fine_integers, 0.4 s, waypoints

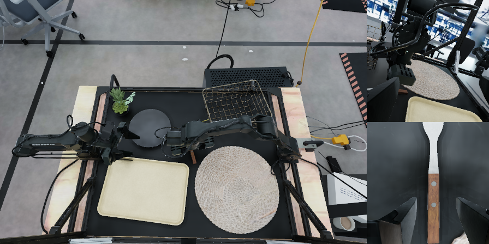R 20 -18 42, 11 0 -99, 23 -97 3, 40. L -23 216 198, -15 -99 3, -91 15 37, 80. Camera -297 11 1014, 42 1 -91, 1 -100 -1
2030,-1842,4172,31023,3655,1783,4040,-2286,21589,19847,12512,-9950,8134,7980

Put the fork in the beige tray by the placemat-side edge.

2305,-1719,1963,30988,3827,-84,4024,-2286,21589,19848,12523,-9955,8128,7980
